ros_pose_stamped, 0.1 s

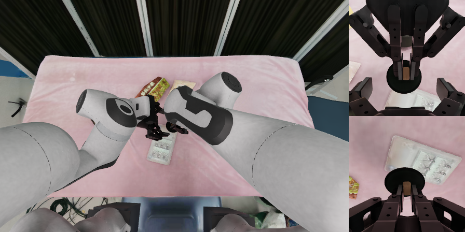R 396 3 149, -7 45 -89, -99 -14 0, 10. L 394 35 161, 10 -66 -75, -99 -14 0, 85. Camera 151 -7 858, 37 2 -93, 5 -100 0
right_pose: {position: {x: 0.3960, y: 0.0031, z: 0.1494}, orientation: {x: -0.735, y: 0.637, z: 0.178, w: 0.152}}
right_gripper: {position: 0.0104}
left_pose: {position: {x: 0.3935, y: 0.0354, z: 0.1610}, orientation: {x: 0.706, y: -0.612, z: 0.271, w: 0.232}}
left_gripper: {position: 0.0849}

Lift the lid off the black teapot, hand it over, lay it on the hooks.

right_gripper: {position: 0.0003}
left_pose: {position: {x: 0.3922, y: 0.0348, z: 0.1593}, orientation: {x: 0.707, y: -0.611, z: 0.270, w: 0.233}}
